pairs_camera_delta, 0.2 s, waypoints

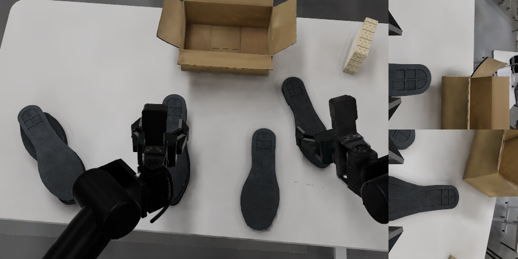R 278 -5 1105, -20 -38 90, 96 -25 10, 79. L -72 -13 1059, 3 -54 84, 100 5 0, 78. Camera 1094, 0 -36 -93

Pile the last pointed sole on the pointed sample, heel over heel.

R: position x=-6 y=-27 z=+16 rotation rx=-0.1 ry=-0.1 rz=-1.5 grip=+1 | L: position x=-35 y=+5 z=-7 rotation rx=-1.0 ry=-1.5 rz=-4.8 grip=+1
